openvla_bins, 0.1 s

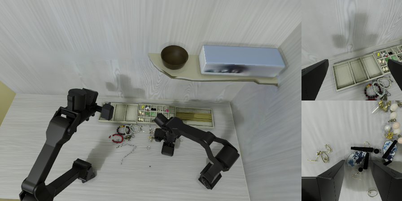R 105 233 982, 0 50 87, 24 -84 49, 37. L -229 2 785, 24 -35 91, 94 31 -14, 86. Camera 986, 2 -49 -87

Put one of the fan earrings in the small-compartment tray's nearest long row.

128 129 129 128 128 128 110 128 128 128 128 128 128 255
